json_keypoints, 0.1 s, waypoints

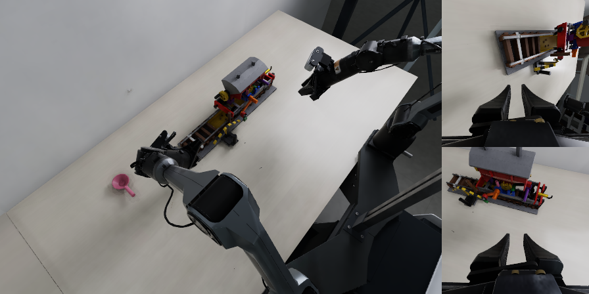R 301 -242 142, 56 13 -82, 23 -97 0, 28. L 423 158 65, -2 -61 -79, -21 -77 60, 22. Camera 103 413 797, 34 -40 -85, -76 -65 0
{"right": {"points": [233.9, -258.0, 240.4, 295.4, -218.8, 142.1, 306.3, -265.5, 142.0]}, "left": {"points": [425.0, 232.2, 159.5, 418.6, 142.4, 77.4, 427.4, 174.5, 52.2]}}

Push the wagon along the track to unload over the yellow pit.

{"right": {"points": [234.3, -257.7, 240.2, 295.6, -218.7, 141.7, 306.9, -265.5, 141.9]}, "left": {"points": [425.6, 230.4, 154.4, 418.8, 138.7, 74.5, 426.9, 170.2, 48.5]}}
